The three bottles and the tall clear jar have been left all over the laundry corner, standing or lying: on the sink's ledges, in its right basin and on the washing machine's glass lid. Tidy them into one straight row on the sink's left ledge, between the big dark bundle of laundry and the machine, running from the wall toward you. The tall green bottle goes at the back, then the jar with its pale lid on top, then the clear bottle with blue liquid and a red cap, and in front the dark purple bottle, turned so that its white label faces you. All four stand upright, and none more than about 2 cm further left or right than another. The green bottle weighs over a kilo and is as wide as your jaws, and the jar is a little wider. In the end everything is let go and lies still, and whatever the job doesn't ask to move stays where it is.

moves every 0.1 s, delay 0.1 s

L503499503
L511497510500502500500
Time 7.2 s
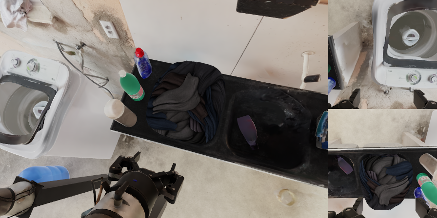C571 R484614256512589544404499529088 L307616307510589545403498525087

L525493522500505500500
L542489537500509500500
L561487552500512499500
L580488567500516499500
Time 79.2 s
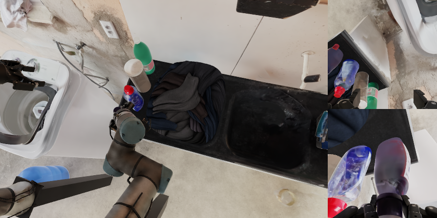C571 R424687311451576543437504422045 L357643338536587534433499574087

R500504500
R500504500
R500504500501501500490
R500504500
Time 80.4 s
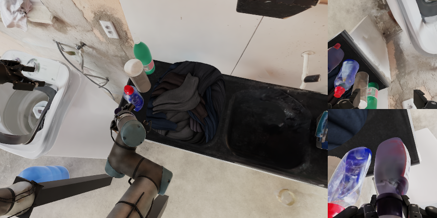C571 R425690311452575545436505423045 L357643338536587534433499574087

hold
R500500500500500501540
R500500500500500501540
R500499500500500500540
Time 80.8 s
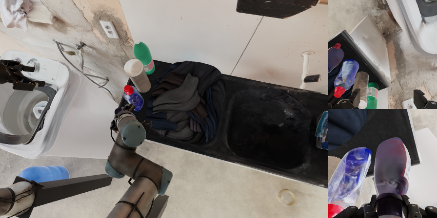C571 R425690311452575546436505423045 L357643338536587534433499574087

R499499500500500500540
R502495497500500500537
R505491494500500500522
R508486492500500500508
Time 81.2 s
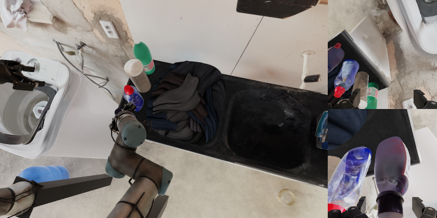C571 R425690311451574546436505423085 L357643338536587534433499574087

R510484490
R511482489
R512481488
R512481488
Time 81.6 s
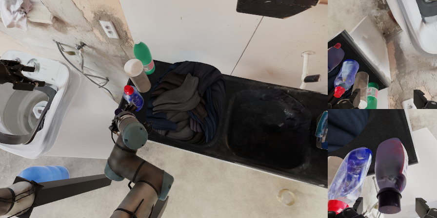C571 R427686309451574546436505423087 L357643338536587534433499574087

R512481488
R512481488
R512481489
R512481488
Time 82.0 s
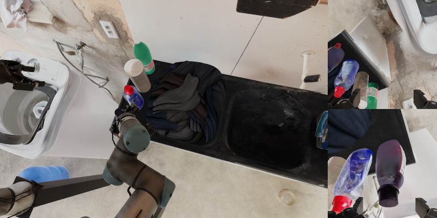C571 R430681306451574546436505423087 L357643338536587534433499574087

R512481489
R512480489
R512480489
R512480489
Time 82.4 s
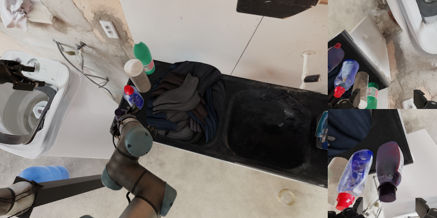C571 R433677303451574546436505423087 L357643338536587534433499574087

R512481489
R509485492
R507489494
R504493497
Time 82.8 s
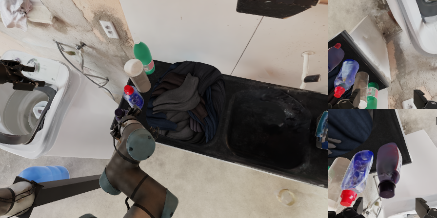C571 R435673301451574546436505423087 L357643338536587534433499574087

R502496499
R501498500
hold
hold
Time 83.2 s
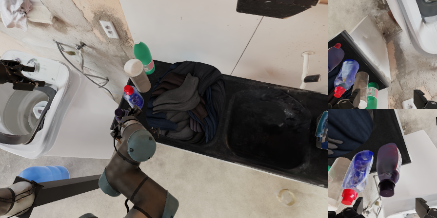C571 R436672300451574546436505423087 L357643338536587534433499574087

hold
hold
hold
hold
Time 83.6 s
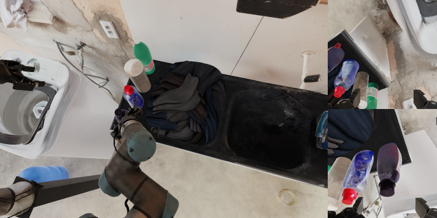C571 R436672300451574546436505423087 L357643338536587534433499574087

hold
hold
hold
hold
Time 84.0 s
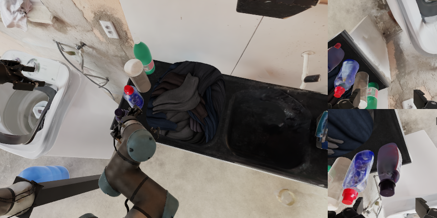C571 R436672300451574546436505423087 L357643338536587534433499574087

hold
hold
hold
hold
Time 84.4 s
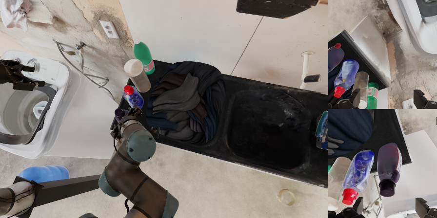C571 R436672300451574546436505423087 L357643338536587534433499574087

done
